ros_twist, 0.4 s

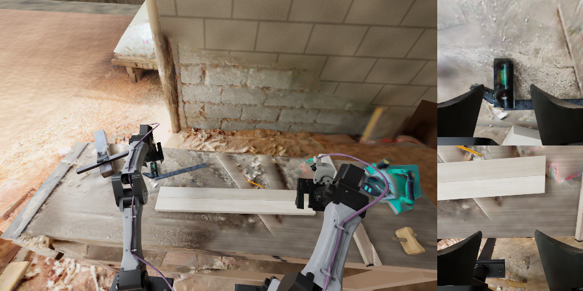R 279 -359 250, 56 0 -83, 0 -100 0, 86. L 546 345 48, 36 15 -92, 39 -92 0, 74. Camera -48 -34 894, 67 3 -75, 7 -100 3

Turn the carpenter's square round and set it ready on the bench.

right_twist: {linear: {x: 0.000, y: 0.000, z: 0.000}, angular: {x: 0.00, y: 0.00, z: 0.00}}
right_gripper: {position: 0.087}
left_twist: {linear: {x: -0.006, y: 0.008, z: -0.025}, angular: {x: 0.00, y: 0.02, z: 0.02}}
left_gripper: {position: 0.074}
